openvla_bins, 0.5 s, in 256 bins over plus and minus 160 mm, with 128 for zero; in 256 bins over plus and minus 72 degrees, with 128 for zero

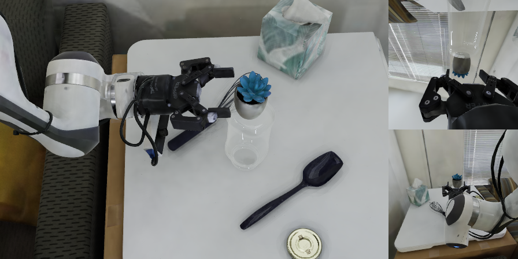R 69 -67 1004, 97 -2 -23, 12 -81 57, 88. Camera 1002, 0 -57 -82

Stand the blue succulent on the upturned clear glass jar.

84 114 119 128 128 128 255
